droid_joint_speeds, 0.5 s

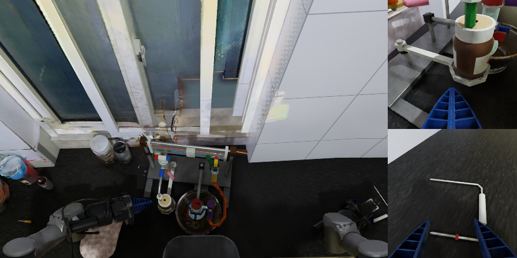R joints -34 -83 83 -86 -6 53 48, 315 -687 45, 39 -74 -56, -86 -50 6, 61. L joints -37 76 -77 -89 10 -40 53, 347 171 90, 31 -87 -38, -94 -33 -1, 0. Camera 45 -24 1316, 45 1 -89, -1 -100 -2

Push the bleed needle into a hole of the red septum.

[0.13, 0.10, -0.06, 0.08, -0.02, 0.22, 0.19, 0.40, 0.00, 0.00, 0.00, 0.00, 0.00, 0.00, 0.00, 1.00]
